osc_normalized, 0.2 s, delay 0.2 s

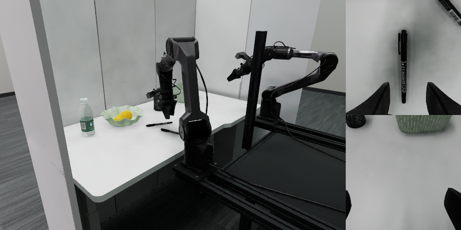R 200 -283 220, 76 8 -64, 10 -99 0, 98. L 291 129 90, -10 -5 -99, 26 -97 2, 37. Camera -427 862 490, 64 -68 -36, -73 -69 0

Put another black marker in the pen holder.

[0.000, 0.000, 0.000, 0.000, 0.000, 0.000, -1.00, 0.000, 0.000, 0.004, 0.000, 0.000, 0.000, 0.28]
